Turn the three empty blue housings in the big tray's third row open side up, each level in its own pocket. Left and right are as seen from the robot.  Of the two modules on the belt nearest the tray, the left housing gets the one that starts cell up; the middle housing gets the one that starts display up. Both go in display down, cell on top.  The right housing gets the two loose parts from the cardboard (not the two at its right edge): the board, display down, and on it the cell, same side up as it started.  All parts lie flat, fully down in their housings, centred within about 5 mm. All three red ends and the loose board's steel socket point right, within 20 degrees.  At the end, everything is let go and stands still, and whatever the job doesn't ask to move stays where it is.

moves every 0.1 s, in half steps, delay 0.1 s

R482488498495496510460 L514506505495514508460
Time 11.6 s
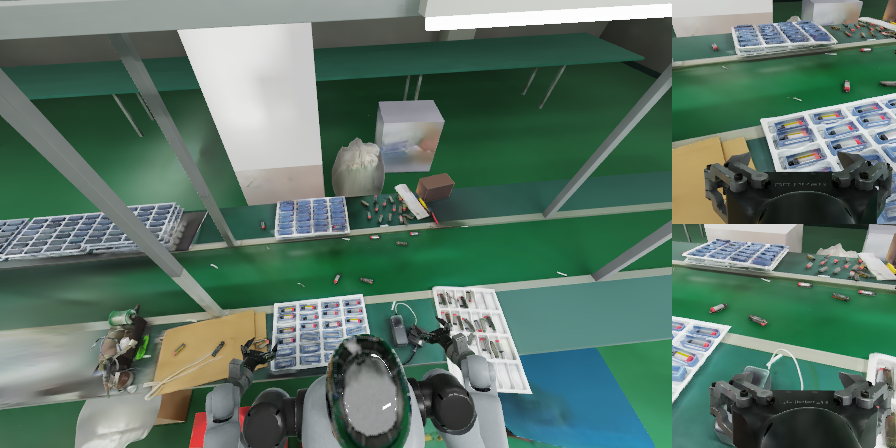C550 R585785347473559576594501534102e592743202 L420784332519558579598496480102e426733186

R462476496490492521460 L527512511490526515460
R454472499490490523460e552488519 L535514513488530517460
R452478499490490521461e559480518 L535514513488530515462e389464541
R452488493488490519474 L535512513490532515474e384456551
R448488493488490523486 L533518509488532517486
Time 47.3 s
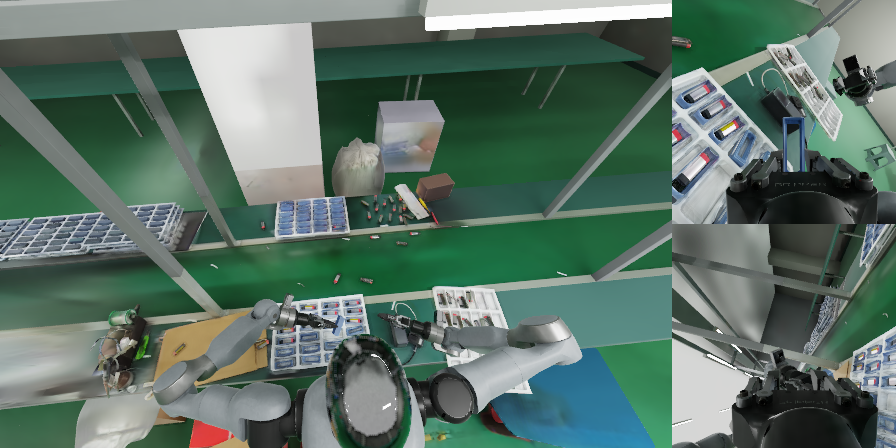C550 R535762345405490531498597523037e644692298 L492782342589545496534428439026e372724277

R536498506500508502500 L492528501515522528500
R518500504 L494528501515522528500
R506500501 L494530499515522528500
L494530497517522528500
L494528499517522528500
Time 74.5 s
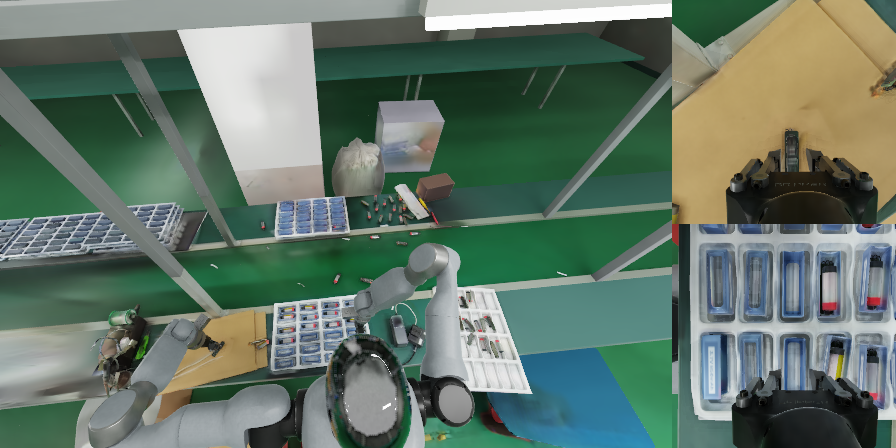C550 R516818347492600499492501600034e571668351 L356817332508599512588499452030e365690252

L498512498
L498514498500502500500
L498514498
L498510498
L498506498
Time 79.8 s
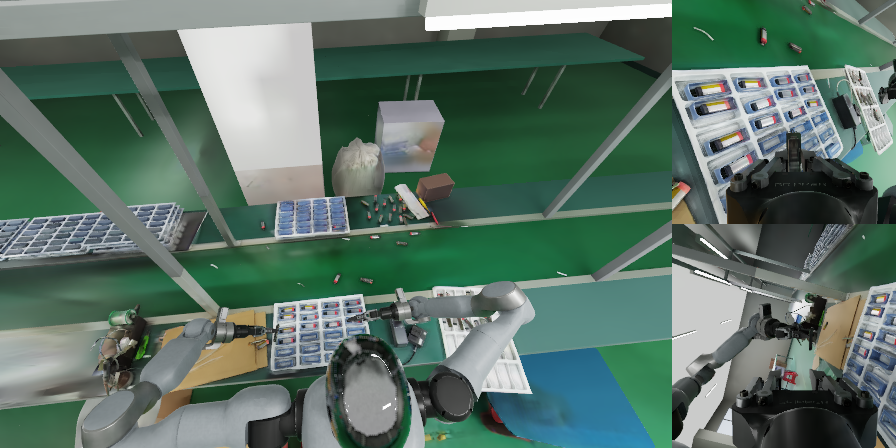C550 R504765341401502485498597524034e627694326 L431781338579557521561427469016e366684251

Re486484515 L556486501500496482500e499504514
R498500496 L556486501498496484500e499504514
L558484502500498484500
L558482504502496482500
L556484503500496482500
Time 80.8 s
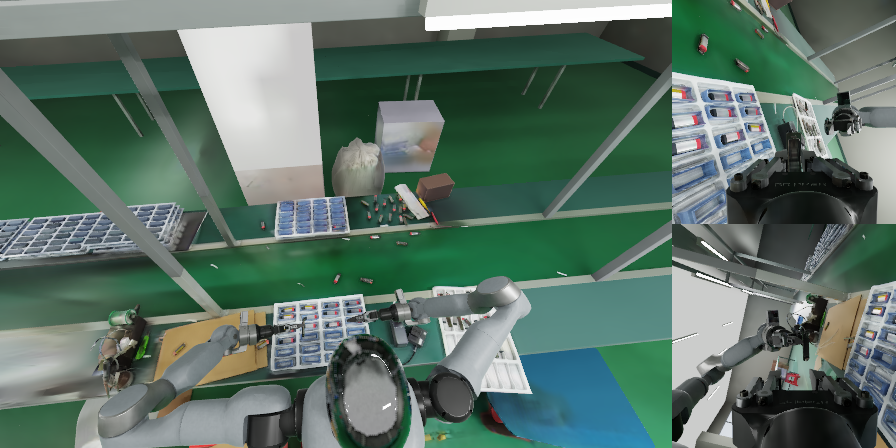C550 R503765340401501486498597523034e624691329 L460772341592530527537411473016e365694256

L556486501500496482500
L556486503498496484500
Re489490511 L556486503500496484500
Re489490511 L556484501500496482500
L556488501498496482500
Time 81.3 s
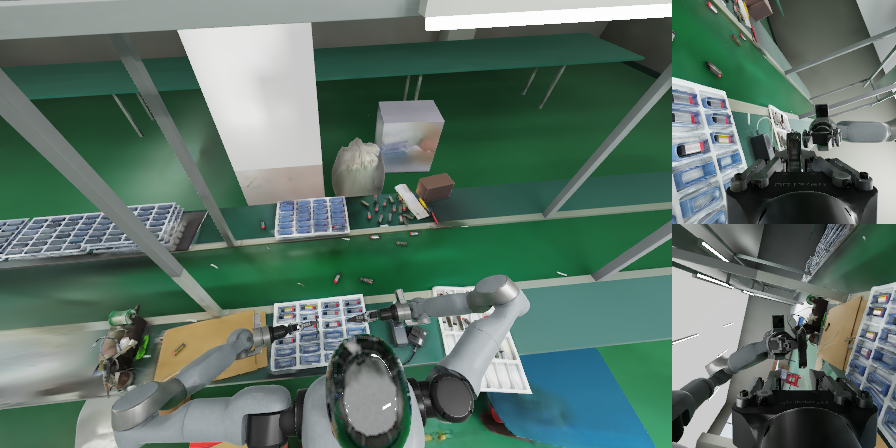C550 R503765340401501486498597523034e623690330 L474768342594516530524406474016e365703258

L556486503500496482500
L556486503500496482500
L552488503500498484500e512558501
L532494501499498490500e510542497
L523494506499498492500
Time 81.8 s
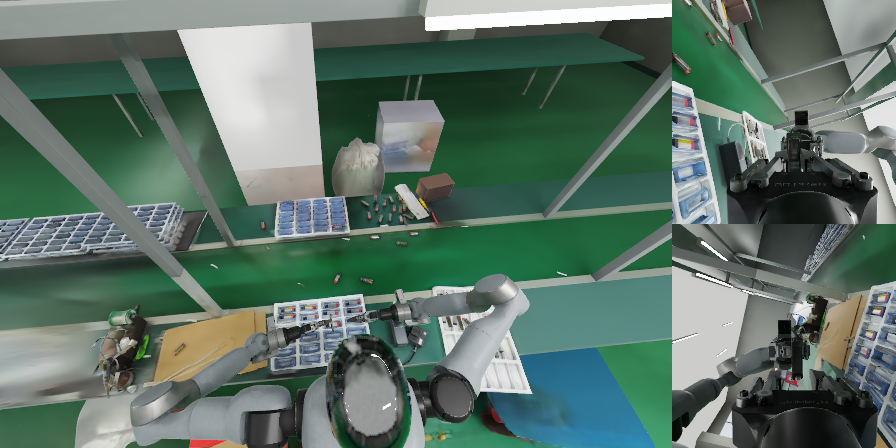C550 R503765340401501486498597523034e622690331 L488765343594502533510404475016e367715261

Re491492509 L523492508501498492500
Re489492509 L523492506501498492500
L518496504501496494500
L516498504
L514500501498500496500
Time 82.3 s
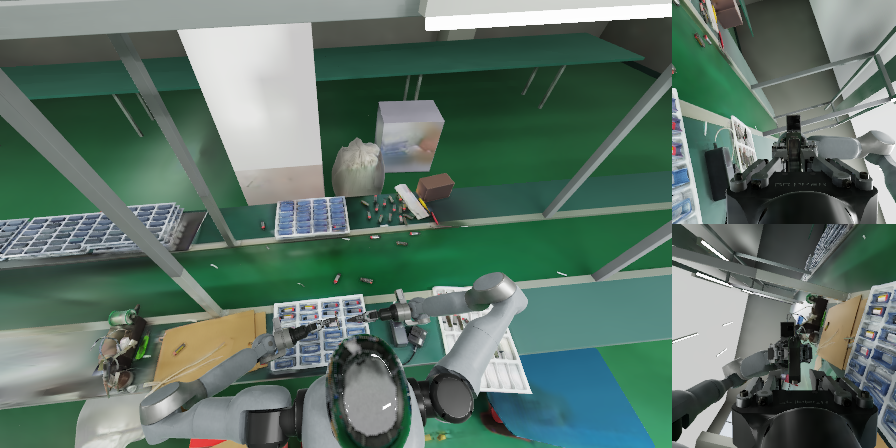C550 R503765340401501485498597523034e621689332 L494764344594496535505403475016e369722261

L512496503
L510498503498498496500
L510498503
L510500501500498496500
L506498503
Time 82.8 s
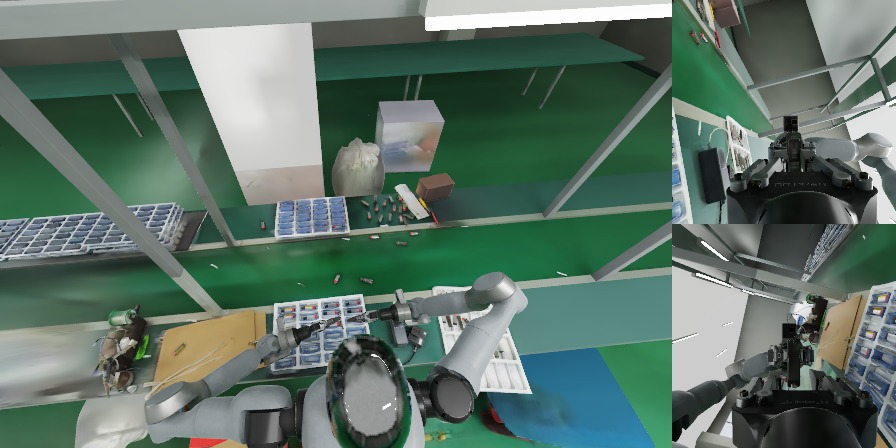C550 R503765340401501486498597523034e621689332 L497763345593493535502403475016e370725262

hold
hold
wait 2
R492500497
R484500494
R483500492
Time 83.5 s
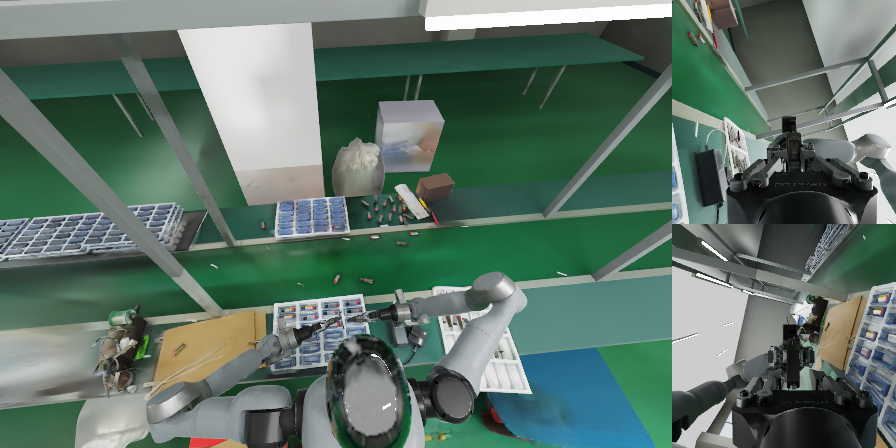C550 R502765340401501486498597523034e621689332 L498763345593492536501403475016e371726262

R491500493
R490500495
R488502497
R486500497
R486500497
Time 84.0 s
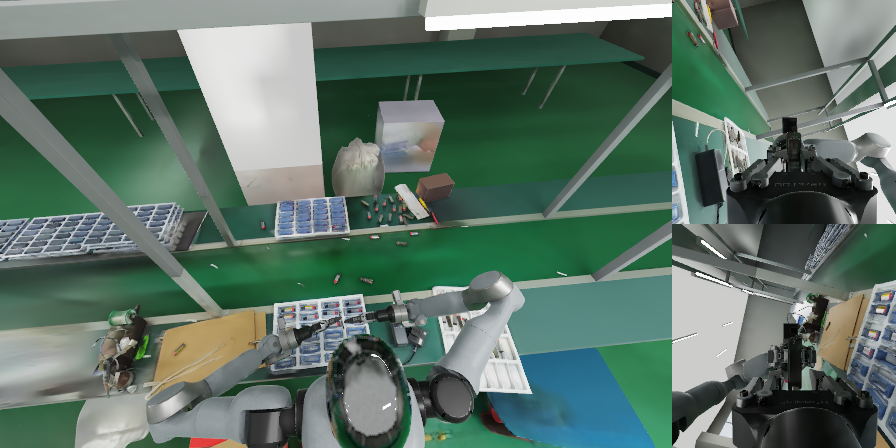C550 R500765339401501486498597523034e620689333 L498763345593492536501403475016e371726262

R488500497
R494500497500500500478
R498500498500500500478e493496505
R498500500500500500485e493496505
hold
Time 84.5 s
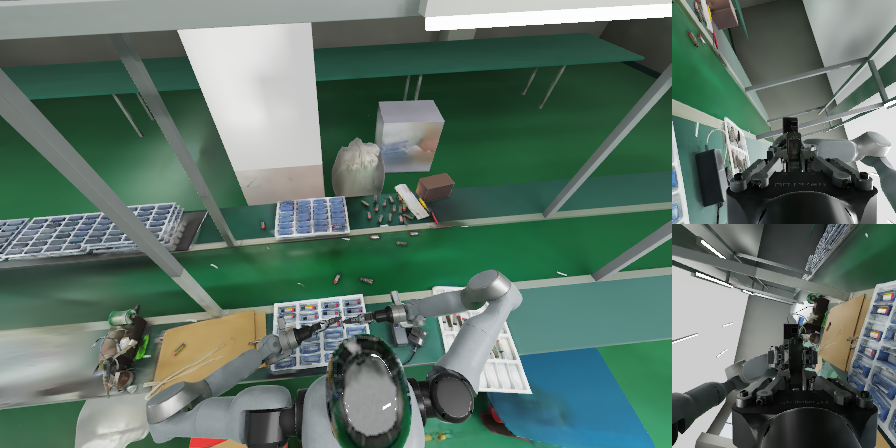C550 R498765339401501486498597523015e619689334 L498763345593492536501403475016e371726262

hold
hold
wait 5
R500502500500500500511
R500502500500500500511
R500500500500500500508
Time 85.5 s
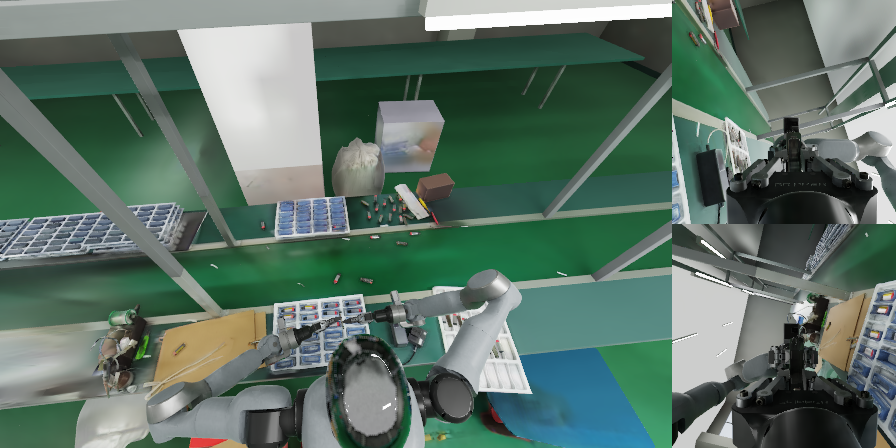C550 R498765339401501486498597523018e618689334 L497763345593492536501403475016e371726262

hold
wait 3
R496500500
R492500497
R494500497500500500489
R498500498500500500489
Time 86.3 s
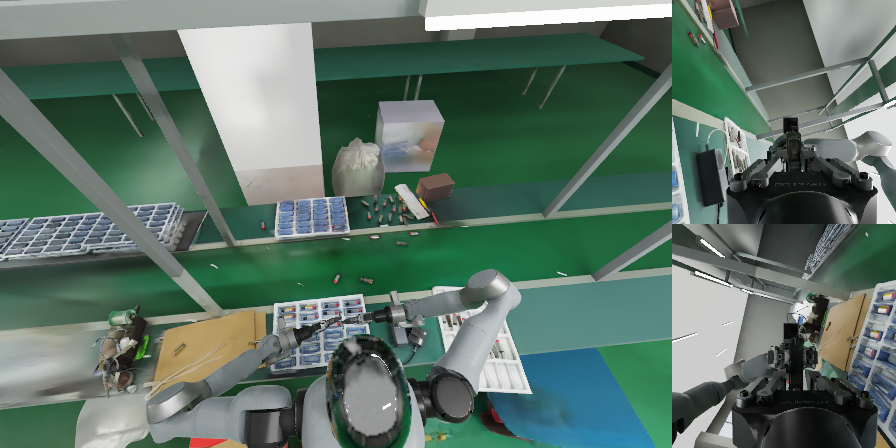C550 R497765338401501486498597524022e618689335 L498763345593492536501403475016e371726262

R500500500500500500492
hold
hold
hold
R500500500500500500506
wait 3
L498502500500500500517
L498502500500500500517
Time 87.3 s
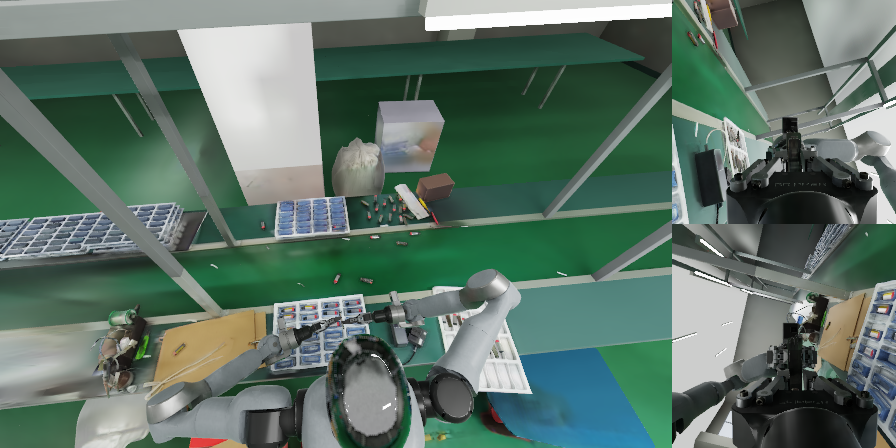C550 R497765338401502486498597524017e618689335 L498763345593492536501403475018e371726262

L500500500500500500512
hold
hold
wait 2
L481500490
L459502484
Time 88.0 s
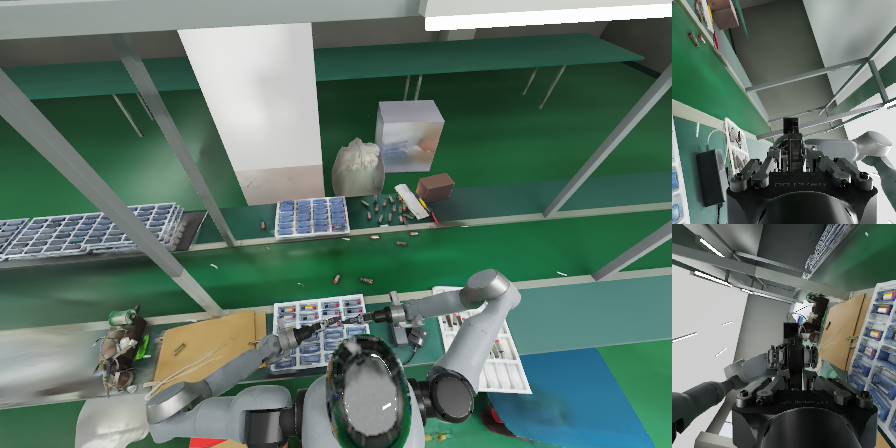C550 R497765338401502486498597524017e618689335 L497763344593492536501403475031e370724262

R506514503509492491500 L447510485507500513500
R514528505520484482500 L445514489514502523500
R517534514524482478500 L444508493516502526500
R517534512524484476500 L446506495518502526500
R517534510524484476500 L446506495518504526500
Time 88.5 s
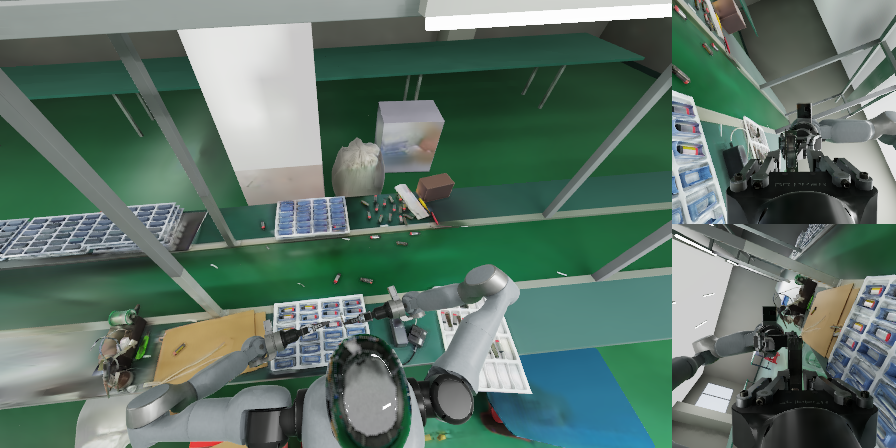C550 R500770339404516476506593536017e615683337 L483766341594503534515407466031e366710259

R517532510524482478500 L446506495518506526500
R517534512524482478500 L444508497520506526500
R517534512524482476500 L444508499519506528500
R517534510524482476500 L444510499517506528500
R517534510524482478500 L444508499520506526500
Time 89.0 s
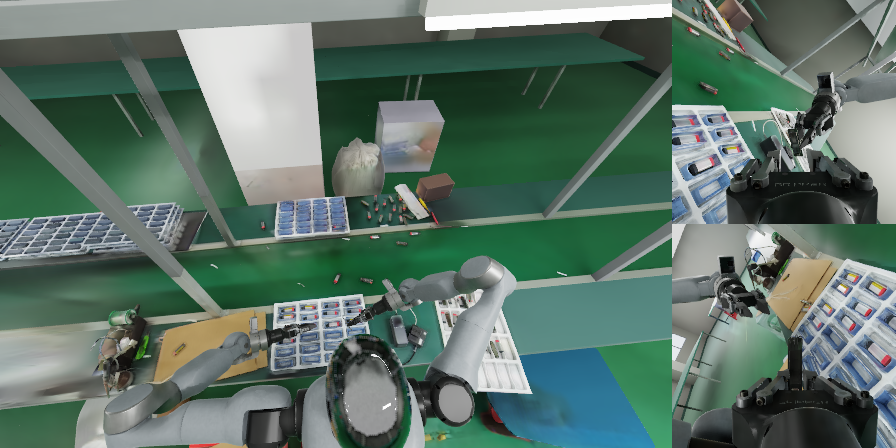C550 R504780340415541467516580558017e608674339 L469769339593521531535421450031e365695256

R517534510522482478500 L444508499520508526500
R517534510522482476500 L444510499519510528500
R517534510524482476500e473472505 L442508500519510528500
R516532506524480478500e476476504 L442508500519510528500
R512530505522482480500 L441510502519510528500e508448501
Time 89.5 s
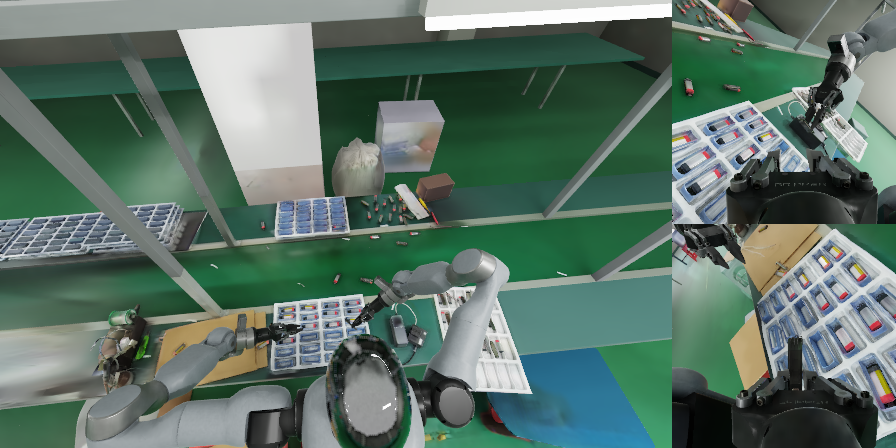C550 R509789343432565465520561576017e600666341 L455772337588539528547441434031e366682254

R509530507522482478500 L444510500519512528500e510450503
R512532505522480478500 L444512497517514530500
R512532503524480478500 L444510499517514528500
R514534503524482478500 L441510502519514528500
R514532501522482478500 L441510502517514528500
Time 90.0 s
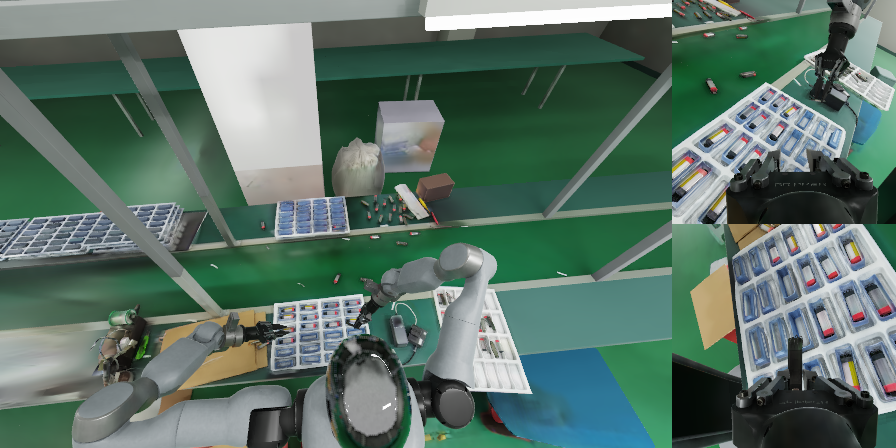C550 R513798345452583472515539591017e589659343 L440775336579556525549467420031e368671253

R514534501522480476500 L441508502517516528500
R512534501522480476500e469500509 L441508502517518528500
R508532501522480478500e481512510 L441508502517518528500
R502532498522482482500 L443510502517518528500
R502534496522482480500 L444510500516518526500
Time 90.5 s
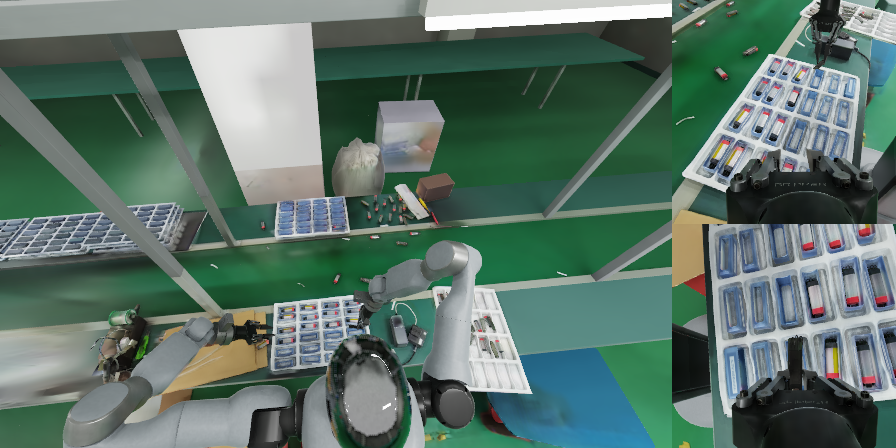C550 R517807347475596486505516599017e579658345 L425779336566571523540492409031e370664252

R504536496522480478500 L444508500516520526500
R501528494516484481500e480530516 L441508502515522528500e512474505
R499522494511488487500e500536516 L443508502515522528500e510474505
R492510495504496496500 L442510500514522525500
R496502496 L444510499512522525500
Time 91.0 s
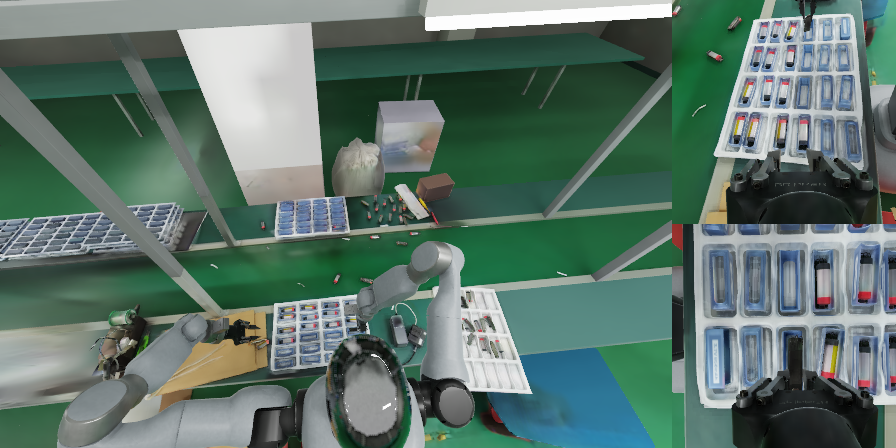C550 R518814348492600499493501600017e571662349 L410782335552583522519513403031e373658252

L442512500512524525500
L446510501510524523500
Re512508501 L444510500510524525500
Re514508501 L443510502510526525500
L444510500508526523500
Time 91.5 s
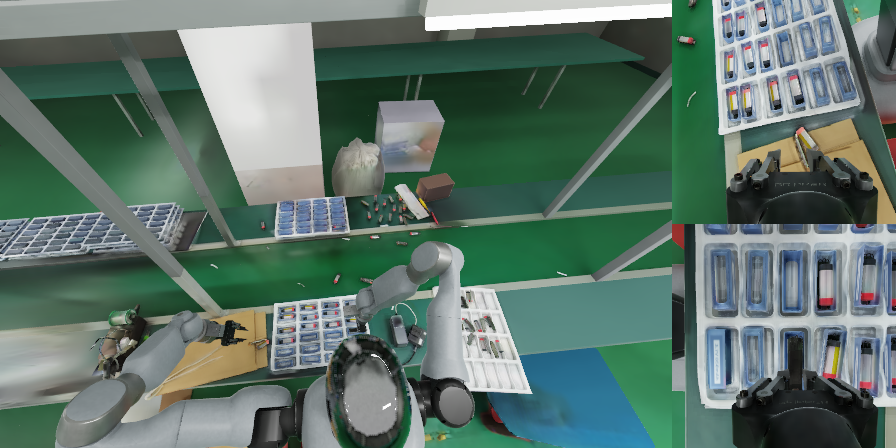C550 R518814347492600499493501600017e572663349 L395785335536591520491524403031e374656252

L444510500506526523500
L446510501506526521500
L446512501504528520500
L444514499502528520500
L446512501504528520500
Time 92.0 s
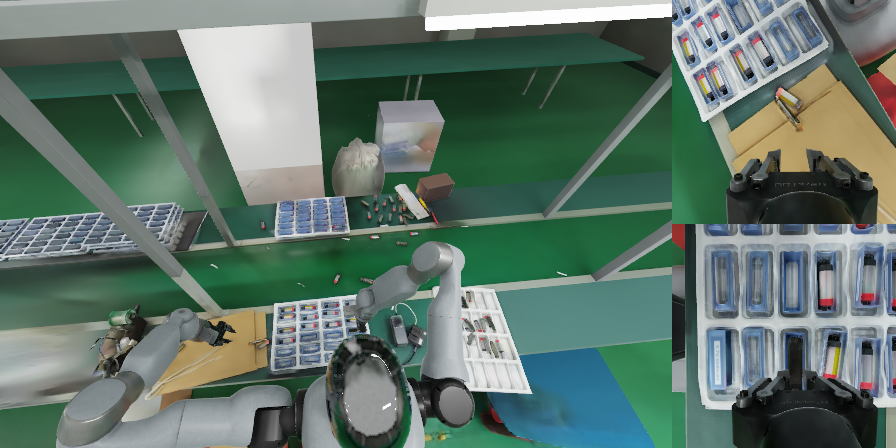C550 R517814347492600499493501600017e572663349 L380788334521596516461523411031e373657252

L446510501502530518500
L448512499500530518500
L443512502500530518500
L446512501498530516500e496506518
L444514500496530516500e496504524
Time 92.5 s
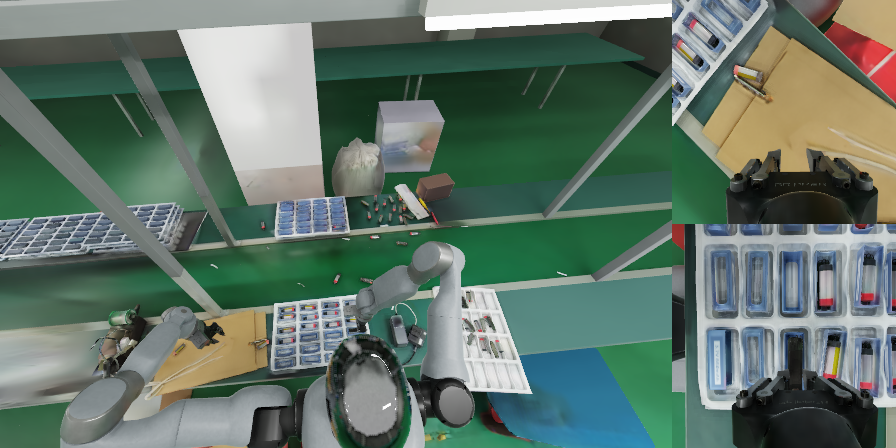C550 R517814347492600499493501600017e572663349 L365791334508599513433515427031e372660253

L442514498494530516500
L446514501495530514500
L446512501495532512500
L446512501493532511500e502494540
L444514500493532511500e512470565
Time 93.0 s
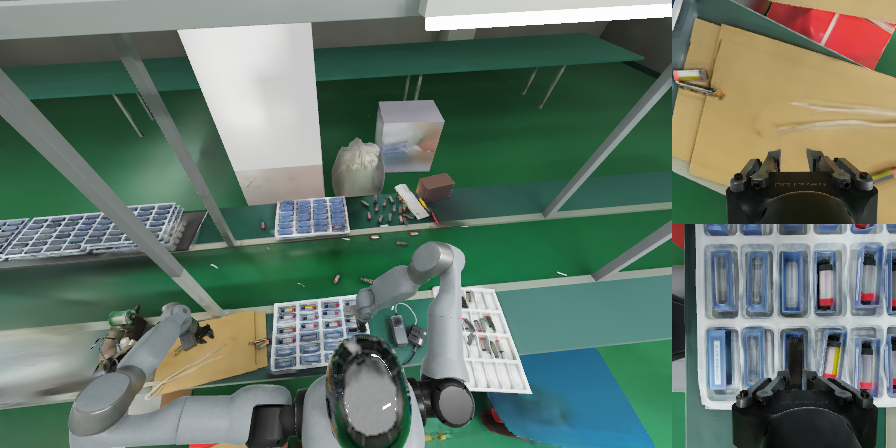C550 R517814347492600499493501600017e572663349 L351795334498600507413501450031e370664258

L440514498489534511500
L440516496489532509500
L440514500489532509500
L442514500487532507500e512494565
L442514500487534505500e519492576
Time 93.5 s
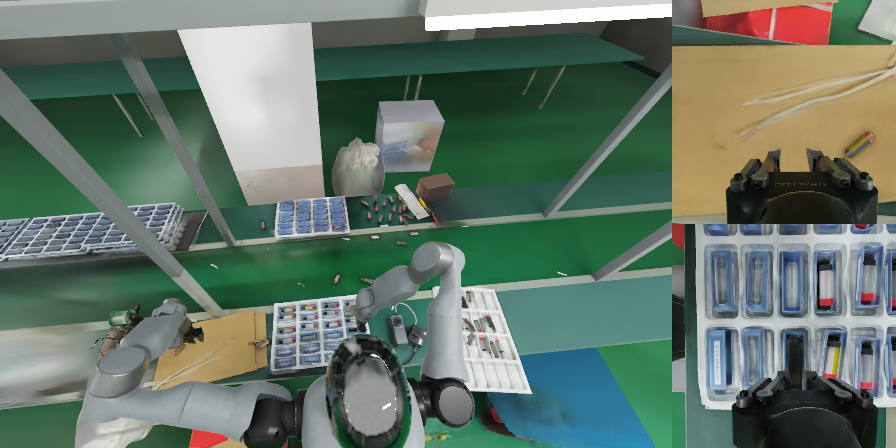C550 R517814347492600499493501600017e572663349 L338799334491600499402491481031e372662272

L440514498487534507500
L442514498487532505500
L446514501486534503500e526510585
L442514500486534503500e531516591
L438516498484534502500
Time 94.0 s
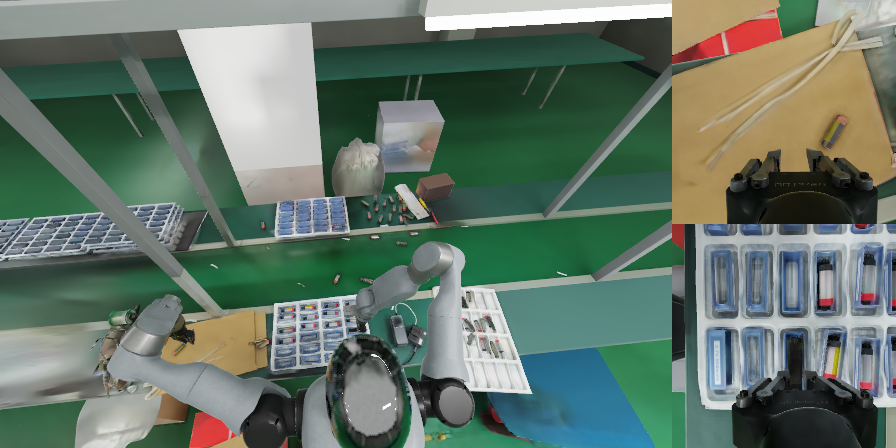C550 R517814347492600499493501600017e572663349 L324804334486599490402488519031e377665292

L442520494484532500500
L449516503486530501500
L465508507492520501500
L471508505494516499500
L476512504494516499500
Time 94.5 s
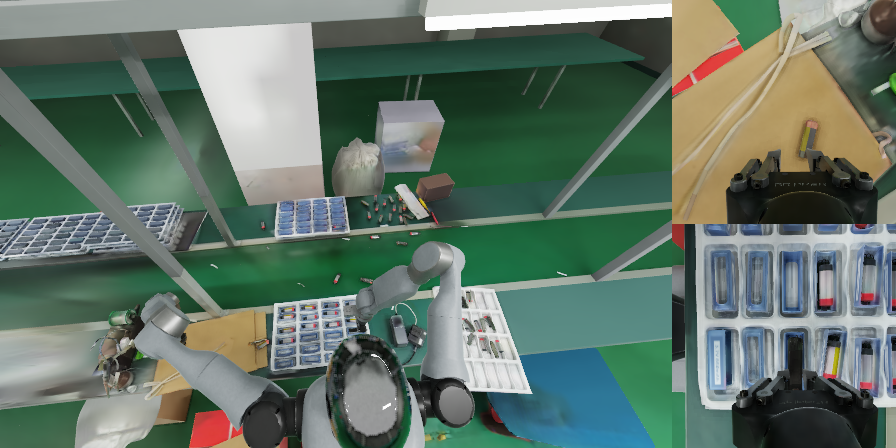C550 R517814347492600499493501600017e572663349 L315809333484597482409493541031e380673303

L478512502494514499500
L483508504494512499500
L483504504496510500500
L491502505498506500500
L494504503498506500500
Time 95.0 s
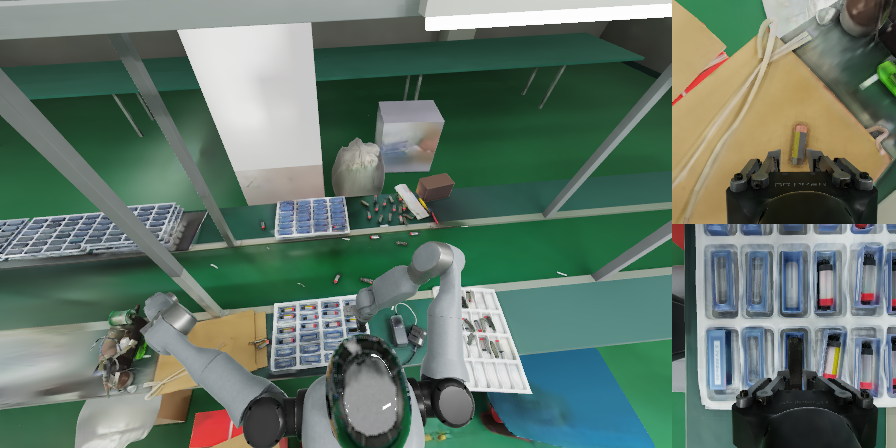C550 R517814347492600499493501600017e572663349 L311811333483596479414496551031e380679307

L496508504496508500500
L494510501496508500500
L494510503496508498500
L496504504
L495498506
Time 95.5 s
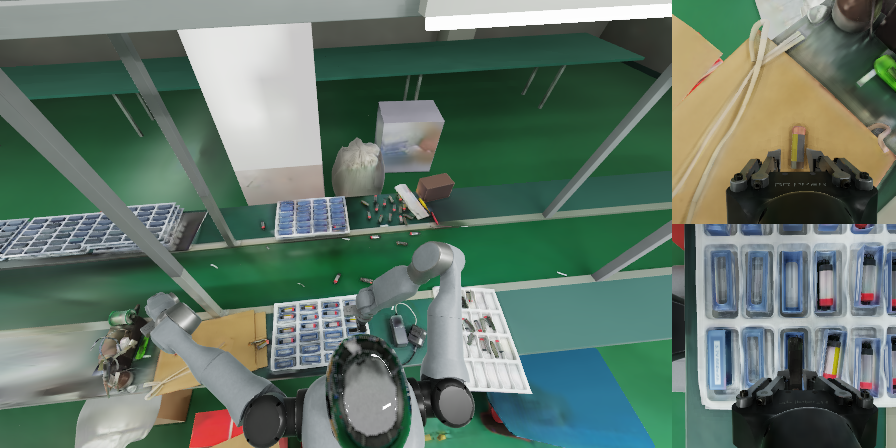C550 R517814347492600499493501600017e572663349 L310814332483596477417499556031e381683309

L500498504
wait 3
R498504500
R498508498
R498508498
R498508500
R498508502
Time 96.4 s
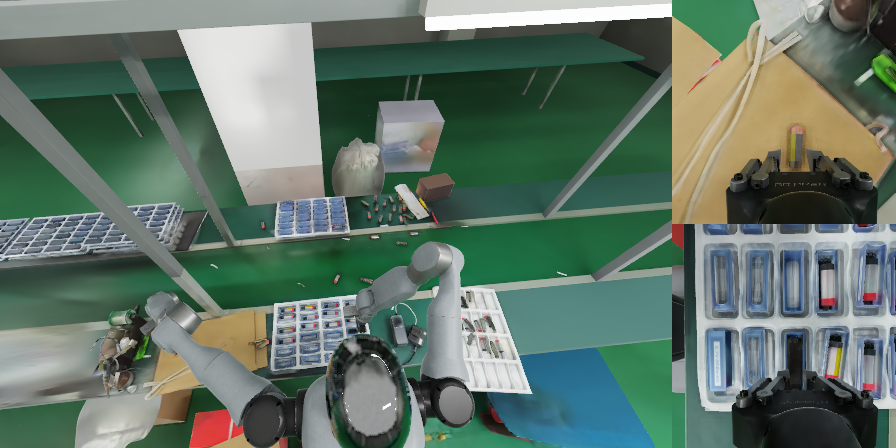C550 R517815347492600498493501600017e572664350 L310814333483596477417499556031e381683309

R500508500
R500506500502498500514
hold
hold
R502502498500500500496
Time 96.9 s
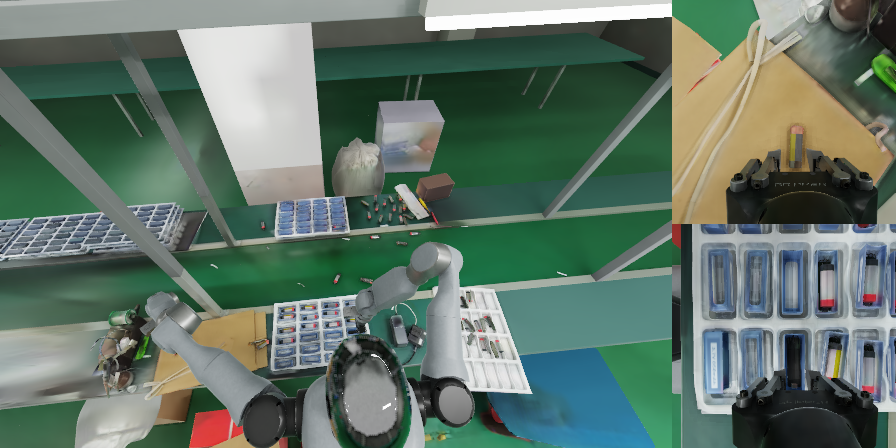C550 R517816348491600499493500600026e572665350 L310814333483596477417499556031e381683309

R502502498500500500493
R502502498500500500494
hold
hold
hold
